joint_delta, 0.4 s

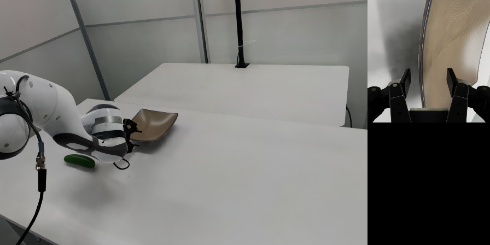R joints 16 25 0 -109 -110 173 24, 685 253 50, 74 9 -67, 66 9 74, 56. Camera 119 -535 677, 63 57 -53, 57 -80 -18

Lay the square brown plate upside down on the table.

R496514499515503508497458
